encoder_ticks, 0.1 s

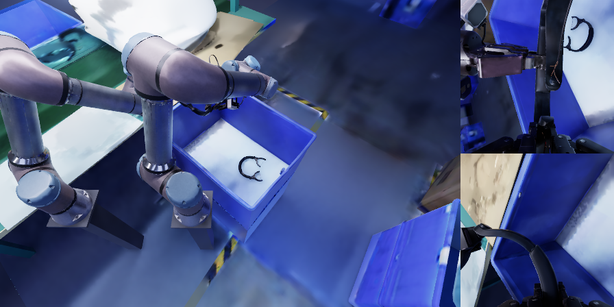R joints 52 -72 107 -92 -63 139, 478 -299 107, -12 65 -75, -11 -76 -64, 21. L joints 45 -62 109 -183 -107 -70, 550 -219 159, 29 -69 -66, -19 64 -75, 16. Camera -303 -409 941, 53 0 -85, 1 -100 0
2645,1226,3261,1000,1326,3634,21,2561,1344,3286,-33,834,1252,16

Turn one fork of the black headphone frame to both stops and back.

2645,1226,3261,1001,1325,3634,0,2563,1344,3285,-33,829,910,0
